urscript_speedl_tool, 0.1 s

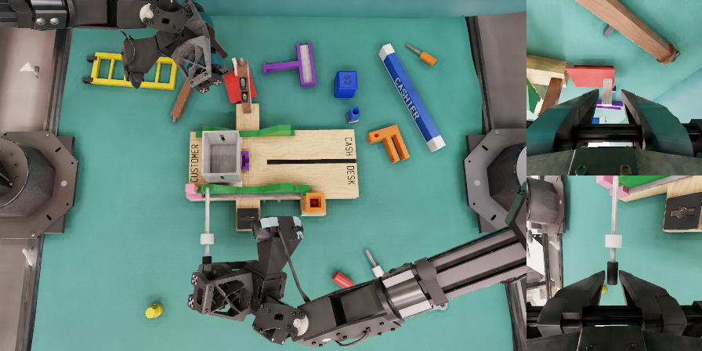R -88 589 -25, -67 68 30, 72 69 5, 14. L -79 611 352, 45 89 11, -27 2 96, 29. Camera 673, 0 98 22, 100 0 0

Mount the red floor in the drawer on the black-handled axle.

speedl(in_tool([0.000, 0.000, 0.000, 0.00, 0.00, 0.00]), a=5) # right
rq_move(255) # right
speedl(in_tool([0.005, 0.000, 0.043, 0.00, 0.00, 0.00]), a=5) # left
rq_move(140) # left
